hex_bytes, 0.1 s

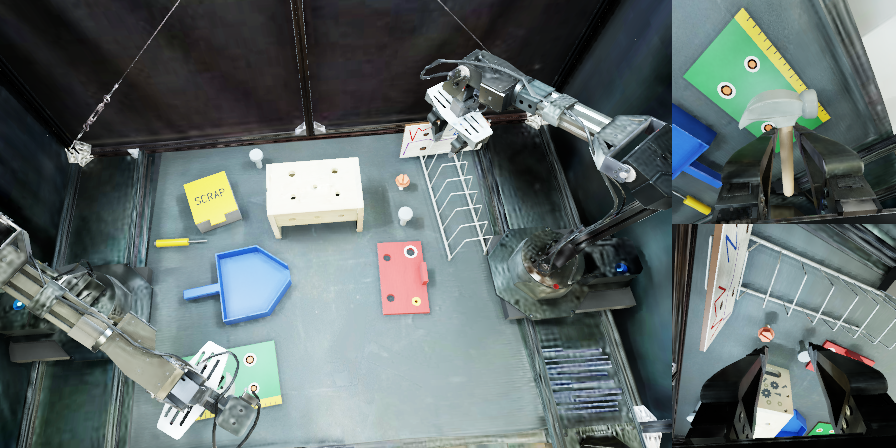R 218 806 557, 0 100 -2, 52 -2 -85, 40. L -248 882 77, 1 100 -1, -45 0 -89, 15. Camera 983, -1 91 42, 100 2 0

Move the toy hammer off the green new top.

76F86F81B8027F575F5077B78597F88067FB8A6FFF
